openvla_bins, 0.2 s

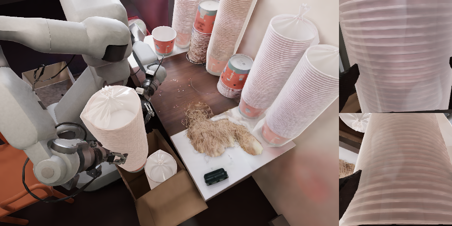R -205 139 763, 21 1 98, -91 -36 20, 100. L -162 43 820, -32 81 -50, -95 -29 14, 100. Camera 919, 2 -56 -83

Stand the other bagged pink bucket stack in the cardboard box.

126 129 131 128 129 129 254 126 129 131 129 129 129 255
